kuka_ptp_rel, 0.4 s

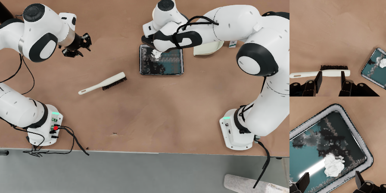R joints 44 24 3 -117 2 141 -105, 404 -83 91, -2 4 -100, 49 87 3, 88. L joints -33 -41 -12 -161 -15 131 -66, 272 269 280, 13 -19 -97, 54 -81 23, 40. Camera -190 -8 1175, 27 -1 -96, 2 -100 1

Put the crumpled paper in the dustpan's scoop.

R: PTP_REL {A1 0.60, A2 1.21, A3 -0.09, A4 0.67, A5 -0.43, A6 0.59, A7 -0.24}
R: GRIP(88.2)
L: GRIP(40.2)
